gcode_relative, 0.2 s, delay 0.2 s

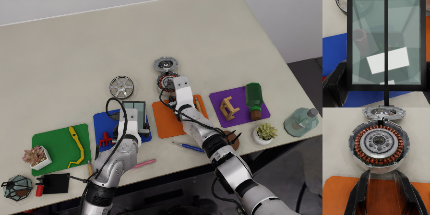R 475 -77 25, 87 6 -50, 6 -100 0, 34. L 381 83 51, 75 -17 -64, -22 -97 0, 72. Camera 68 60 712, 47 -10 -88, -20 -98 0

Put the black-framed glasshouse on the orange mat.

T1 G91 G1 X1.8 Y0.0 Z0.2 A0.1 B0.0 C0.1 S32.9
T2 G91 G1 X0.0 Y0.0 Z0.0 A0.0 B0.0 C0.0 S30.9
